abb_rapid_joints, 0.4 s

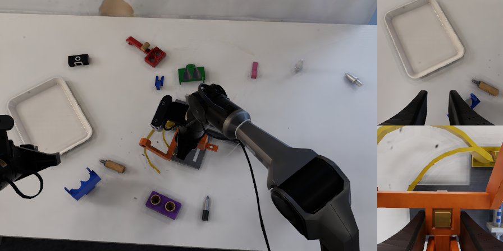R joints 34 123 -94 10 56 -39, 339 28 75, 6 22 -97, 96 -29 -1, 30. L joints 8 48 -45 -2 56 2, 220 330 243, 56 11 -82, 15 -99 -3, 21. Camera -1 -14 873, 43 4 -90, 6 -100 -2
T_ROB_R: MoveAbsJ [34.3,122.5,-94.5,10.0,56.0,-39.2], vmax, fine, tool0;
T_ROB_R: g_MoveTo 29.9;
T_ROB_L: MoveAbsJ [8.0,48.1,-45.3,-2.0,56.0,2.3], vmax, fine, tool0;
T_ROB_L: g_MoveTo 20.9;

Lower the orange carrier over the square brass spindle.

T_ROB_R: MoveAbsJ [34.1,123.7,-93.5,10.7,54.3,-39.5], vmax, fine, tool0;
T_ROB_R: g_MoveTo 0.0;
T_ROB_L: MoveAbsJ [7.4,49.2,-46.1,-1.6,54.1,0.8], vmax, fine, tool0;
T_ROB_L: g_MoveTo 20.7;
